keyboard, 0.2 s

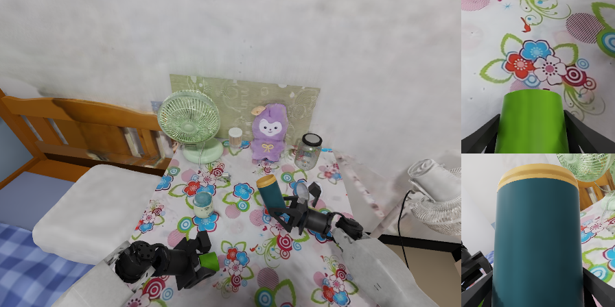R 132 561 399, -93 -10 35, 26 49 83, 69. L -58 643 267, 69 68 25, 36 -2 -93, 54. Base. Camera 683, 0 66 75, 100 -1 0

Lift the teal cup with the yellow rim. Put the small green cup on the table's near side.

R> a4 r6 w2 k10 e3 j6 x1 L> a8 f12 w7 i1 q1 j1 x1
